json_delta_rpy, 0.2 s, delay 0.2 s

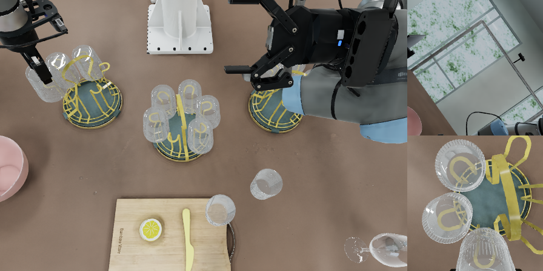R 362 -385 211, 2 -9 -100, 81 59 -3, 67. L 565 52 542, -1 -100 -1, -57 0 82, 88. Camera 834 -16 815, -40 9 -91, 7 100 7

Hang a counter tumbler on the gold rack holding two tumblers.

{"right": {"position": {"x": 0.0, "y": 0.5, "z": -10.9}, "grip": 0.31}}
